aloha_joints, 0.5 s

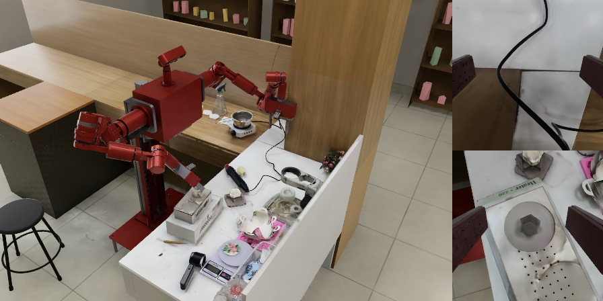R joints 34 47 -42 -103 135 40 -42, 353 -253 203, 14 54 -83, 97 -26 0, 70. L joints -141 -65 122 -111 -62 133 33, 401 409 166, 0 -2 -100, -100 -3 0, 94. Camera 1216 -1296 1299, -46 68 -56, 83 56 0
[-2.454, -1.130, 2.123, -1.943, -1.081, 2.318, 0.569, 1.00, 0.589, 0.819, -0.741, -1.804, 2.349, 0.706, -0.737, 0.74]

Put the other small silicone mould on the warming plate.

[-2.454, -1.130, 2.123, -1.943, -1.081, 2.318, 0.569, 1.00, 0.656, 0.808, -0.720, -1.795, 2.386, 0.773, -0.720, 0.75]
